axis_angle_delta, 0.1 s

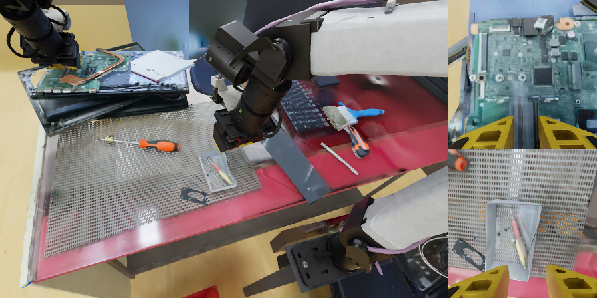R 241 -165 100, 15 12 -98, 22 -97 -9, 28. L 551 175 97, 46 -1 -89, -4 -100 -1, 18. Camera -21 -29 463, 55 -25 -79, -26 -96 13

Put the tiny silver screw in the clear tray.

right position: 0.3 -4.5 1.6; rotation: -0.09 -0.06 -0.99 1.1; gripper: 3.9
left position: 1.1 0.3 -0.9; rotation: -0.49 -0.57 0.66 1.4; gripper: 0.0
